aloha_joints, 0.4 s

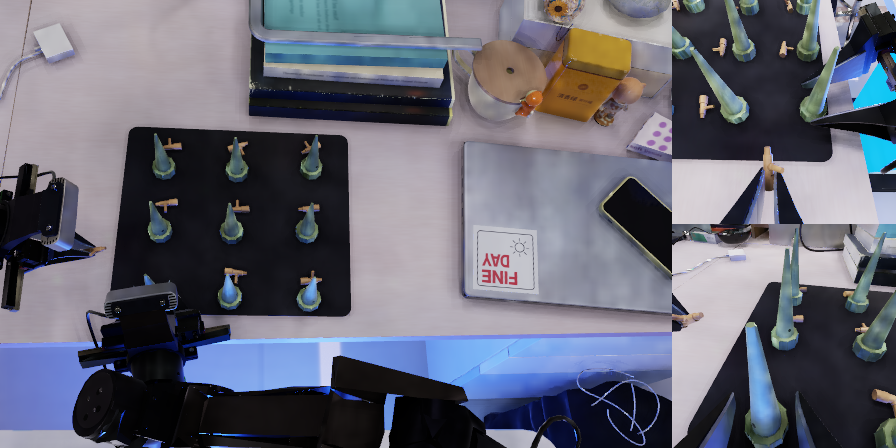R joints 77 129 70 16 61 37, 241 131 31, 93 17 -34, 19 -98 3, 40. L joints 8 99 57 -52 49 99, 283 211 62, 3 -76 -65, -100 -3 0, 7. Camera 1 4 849, 38 -11 -92, -1 -99 11
[0.146, 1.730, 0.997, -0.909, 0.847, 1.727, 0.08, 1.348, 2.243, 1.215, 0.276, 1.072, 0.654, 0.46]

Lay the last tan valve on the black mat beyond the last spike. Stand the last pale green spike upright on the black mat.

[0.146, 1.734, 0.997, -0.915, 0.862, 1.728, 0.00, 1.354, 2.223, 1.207, 0.283, 1.102, 0.665, 0.45]
